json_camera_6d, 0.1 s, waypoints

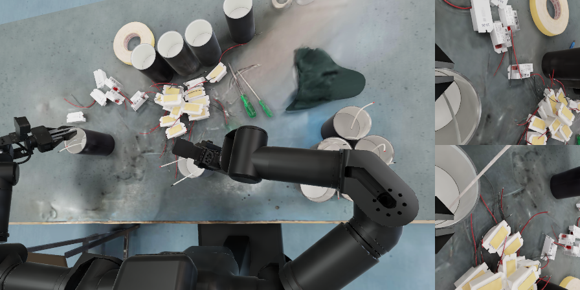R -71 18 787, -42 -15 89, 36 -93 2, 10. L -575 -53 903, 66 -33 68, 60 77 -21, 9. Camera 909, -21 -10 -97
{"right": {"position": [-0.071, 0.018, 0.787], "rotation": [-0.831, -0.333, -0.446, 0.365, -0.931, 0.016], "gripper": 0.010}, "left": {"position": [-0.575, -0.053, 0.903], "rotation": [0.451, -0.551, -0.702, 0.604, 0.768, -0.214], "gripper": 0.009}}

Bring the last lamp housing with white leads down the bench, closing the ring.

{"right": {"position": [-0.075, 0.015, 0.773], "rotation": [-0.831, -0.326, -0.450, 0.358, -0.934, 0.014], "gripper": 0.000}, "left": {"position": [-0.578, -0.056, 0.889], "rotation": [0.450, -0.552, -0.702, 0.608, 0.765, -0.212], "gripper": 0.000}}
